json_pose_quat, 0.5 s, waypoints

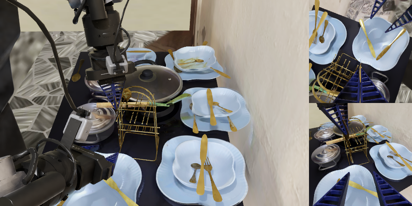R 309 -143 185, 40 82 -41, 90 -44 0, 51. L 323 -17 220, 13 -39 -91, -95 -33 1, 4. Camera 416 -605 692, 1 78 -62, 100 -1 0
{"right": {"position": [0.309, -0.143, 0.185], "rotation": [0.288, -0.713, -0.446, -0.459], "gripper": 0.051}, "left": {"position": [0.323, -0.017, 0.220], "rotation": [0.122, 0.797, -0.567, 0.168], "gripper": 0.004}}

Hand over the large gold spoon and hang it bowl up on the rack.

{"right": {"rotation": [0.287, -0.713, -0.447, -0.458], "gripper": 0.052}, "left": {"position": [0.326, -0.007, 0.218], "rotation": [0.108, 0.839, -0.503, 0.177], "gripper": 0.000}}
